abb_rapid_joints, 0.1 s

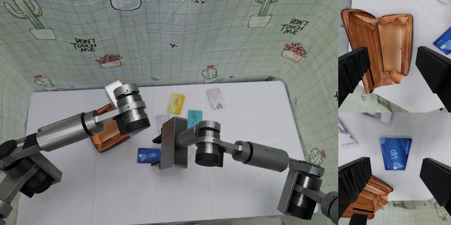R joints -42 97 -136 91 29 -81 -6, 373 45 60, 4 44 -90, -100 9 0, 69. L joints 4 88 -35 -66 -48 108 -12, 478 144 123, 20 19 -96, -84 -47 -26, 67. Camera 190 14 832, 39 -2 -92, -5 -100 0
T_ROB_R: MoveAbsJ [-42.2,97.1,-135.7,91.0,29.4,-81.0,-6.5], vmax, fine, tool0;
T_ROB_R: g_MoveTo 69.2;
T_ROB_L: MoveAbsJ [4.0,87.9,-34.7,-66.2,-48.2,107.6,-12.2], vmax, fine, tool0;
T_ROB_L: g_MoveTo 66.7;

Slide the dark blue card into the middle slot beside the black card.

T_ROB_R: MoveAbsJ [-42.7,97.2,-135.8,90.9,28.9,-80.5,-6.1], vmax, fine, tool0;
T_ROB_R: g_MoveTo 69.6;
T_ROB_L: g_MoveTo 66.2;
